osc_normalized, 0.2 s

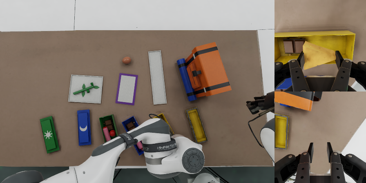R 480 -474 263, 7 -12 -99, 47 -87 14, 32. L 310 -166 81, 1 0 -100, -90 -44 -1, 61. Camera 450 -11 870, 12 1 -99, -1 -100 -1

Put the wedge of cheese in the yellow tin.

[0.000, 0.000, 0.000, 0.000, 0.000, 0.000, 0.27, -0.003, 0.004, -0.085, 0.000, 0.000, 0.000, 0.50]
